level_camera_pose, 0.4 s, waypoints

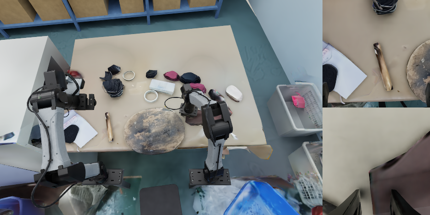R 143 962 461, -1 100 1, 97 1 -24, 32. L -364 662 388, 1 88 47, 100 0 -1, 98. Camera 977, -2 88 48, 100 2 0
R536740365499600501597501476032 L409665347501588547600500499098

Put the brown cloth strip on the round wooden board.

R536741364499600499597500477000
